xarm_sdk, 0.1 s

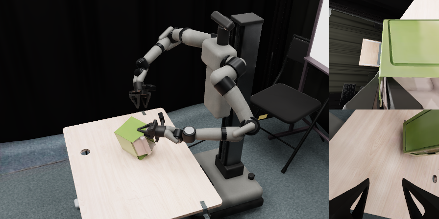R 384 -130 116, 7 62 -78, 82 41 40, 64. L 473 130 158, 80 -58 -15, -25 -10 -96, 7. Camera 846 1495 1245, -28 -77 -56, -94 34 0
right.set_servo_cartesian([384.2, -129.6, 116.0, 153.1, -28.8, 129.9])
right.set_gripper_position(600)
left.set_servo_cartesian([472.9, 130.0, 158.2, -98.9, -12.9, -124.1])
left.set_gripper_position(67)

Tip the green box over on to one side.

right.set_servo_cartesian([393.2, -122.7, 111.7, 151.7, -33.4, 124.1])
right.set_gripper_position(550)
left.set_servo_cartesian([479.1, 122.8, 160.5, -95.3, -9.6, -115.8])
left.set_gripper_position(0)
